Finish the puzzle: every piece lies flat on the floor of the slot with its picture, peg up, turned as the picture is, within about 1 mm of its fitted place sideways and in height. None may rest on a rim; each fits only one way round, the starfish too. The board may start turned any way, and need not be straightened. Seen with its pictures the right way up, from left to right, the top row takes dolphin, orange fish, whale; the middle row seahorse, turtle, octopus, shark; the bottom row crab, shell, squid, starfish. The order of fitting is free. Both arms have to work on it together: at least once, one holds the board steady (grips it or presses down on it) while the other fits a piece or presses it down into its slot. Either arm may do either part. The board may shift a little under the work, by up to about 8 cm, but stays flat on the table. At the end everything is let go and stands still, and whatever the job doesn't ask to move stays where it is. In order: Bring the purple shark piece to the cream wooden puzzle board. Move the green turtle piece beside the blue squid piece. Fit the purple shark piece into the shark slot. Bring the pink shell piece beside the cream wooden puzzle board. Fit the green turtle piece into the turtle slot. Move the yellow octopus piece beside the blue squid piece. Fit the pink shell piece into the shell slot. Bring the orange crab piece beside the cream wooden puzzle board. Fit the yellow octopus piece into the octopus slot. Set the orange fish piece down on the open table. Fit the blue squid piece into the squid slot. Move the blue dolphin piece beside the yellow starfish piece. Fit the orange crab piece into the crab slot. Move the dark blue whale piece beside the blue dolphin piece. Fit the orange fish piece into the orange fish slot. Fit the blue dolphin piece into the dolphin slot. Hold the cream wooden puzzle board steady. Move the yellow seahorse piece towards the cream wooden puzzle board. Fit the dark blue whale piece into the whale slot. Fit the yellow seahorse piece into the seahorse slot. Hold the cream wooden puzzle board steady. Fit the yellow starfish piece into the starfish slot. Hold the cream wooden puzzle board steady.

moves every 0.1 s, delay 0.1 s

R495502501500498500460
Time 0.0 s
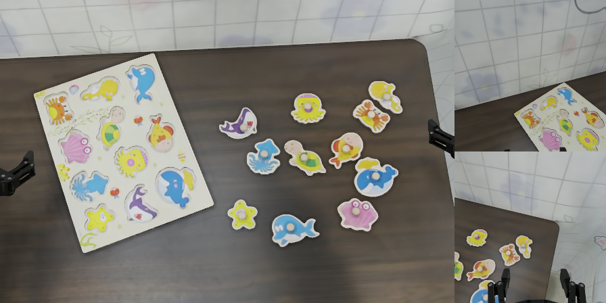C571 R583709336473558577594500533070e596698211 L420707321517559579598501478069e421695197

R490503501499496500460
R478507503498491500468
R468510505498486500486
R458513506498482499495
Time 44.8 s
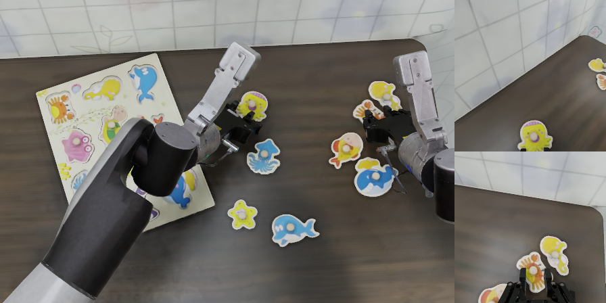C571 R562736348483571568597500524025e613684235 L506737350541572556581500441024e436688247

L502495503
L502495503
L502496502
L501497501
L501498501
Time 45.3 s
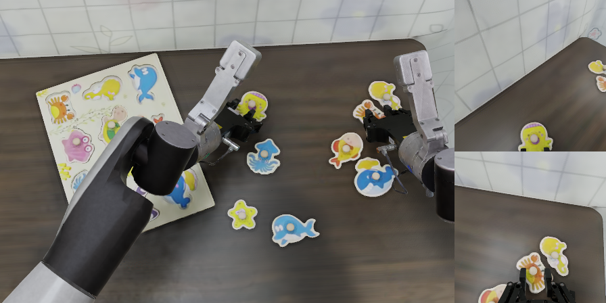C571 R562736349483571568597500524025e613684235 L506737350541571557581500441024e436688247

hold
hold
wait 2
R499501502 L503502503
R498503504 L505504507
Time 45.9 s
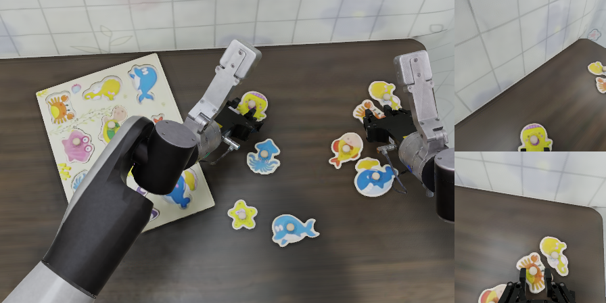C571 R562736349483571568597500524025e613684235 L507736351541571557581500442024e437687248

R497507505 L508507509
R497510506 L509509511
R497510505 L509510509
R497510504 L507510507
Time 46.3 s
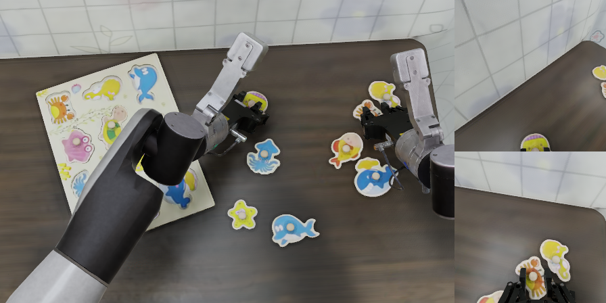C571 R561739351483571568597500524025e612684237 L510739356541571557581500442024e441686251

R498508502 L504509503
R499507501 L502508501
R499505500 L500506500
R498503500 L500503499
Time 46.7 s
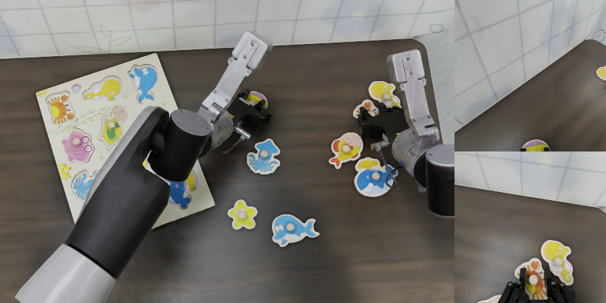C571 R561741352483571568597500524025e611685237 L511742357541571557581500442024e443685252

R499502500500499500481 L500501499500500500482
R499501500500499500481 L500501499500500500482
R501501500500500500489 L500501499500500500489
L500501500500500500495
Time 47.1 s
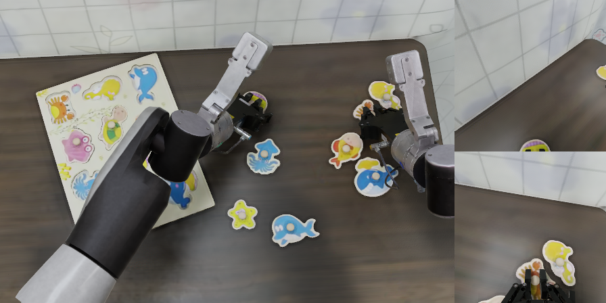C571 R560742352482571568597500525011e611685237 L511742357541571557581500442011e443685252

L500501500500500500495
L500501499500500500495
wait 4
R500496499 L499496500
R500491499 L500490500
R495485500 L495484499500501500490
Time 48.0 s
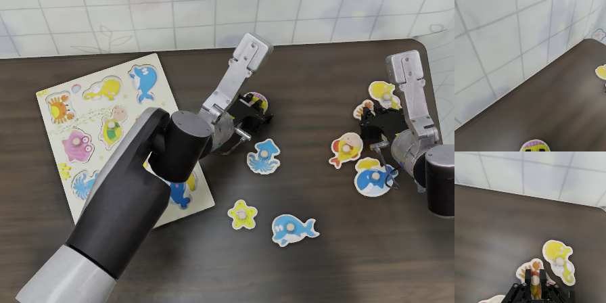C571 R560740352482571568597500525011e610685238 L511741356541571557581500442011e441685252

R489483499 L491480497501503500490
R473486499 L479484493501508500490e466491500
R462490498500499500490 L470490488500512500490e457487499
R446494495500497501490 L454496485501514501490
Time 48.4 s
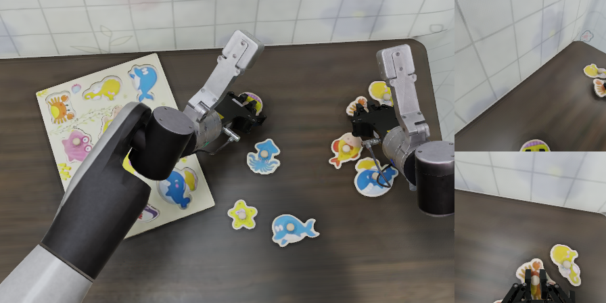C571 R554736351484571568597499524011e607687238 L506736353547571553576499435011e433683251

R438496495 L451498480501517501490
R434498493e456521507 L445500479501518502490
R434497493500498501490e454519507 L447499479501518501490
R434498493 L446500479500518501490
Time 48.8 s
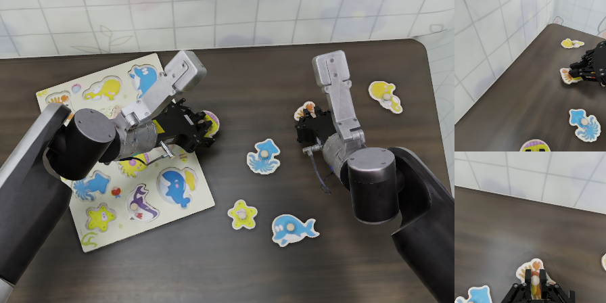C571 R531736348482571568597499526011e593694242 L488735343560570539556499417011e415676248

R435497494500498501490 L445501479500517502490
R443498495 L452500483501514502490
R451499496500498501490 L459501486500512501490
R465501497 L471503490500509501490
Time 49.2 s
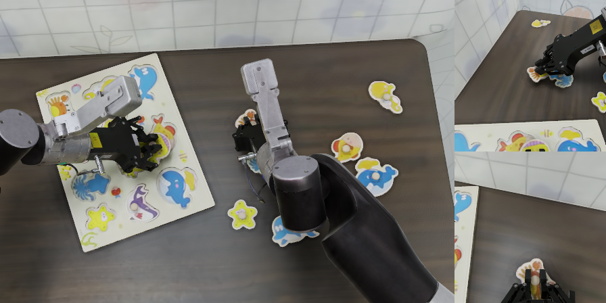C571 R505736344480572567596500528011e576698245 L467735332568570522531499405011e404668245

R475503498 L479505494500506501490
R487505500 L489506496500504500490
R492505500 L493506499
R497504500 L499505499
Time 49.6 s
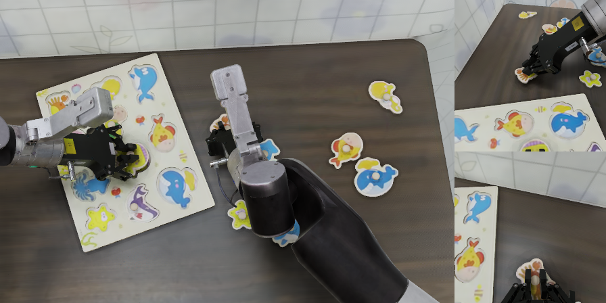C571 R499738343480571567596500529011e571698246 L461737331568571518526500403011e403667244

R498502500 L501505499
L501502500
hold
hold
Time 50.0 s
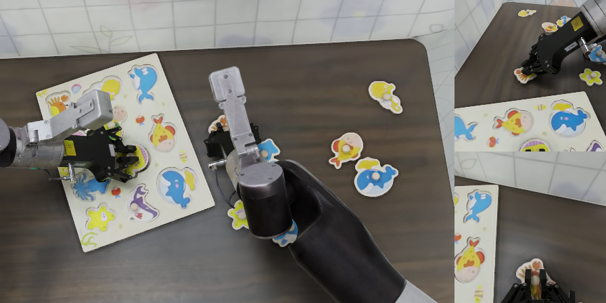C571 R498739343480571567596500529011e570698246 L461739330568571518526500403011e404667245

hold
R500501500 L501501500
L502501500
R501503500 L502502501
R501504500 L501503501
R501505499 L501504500
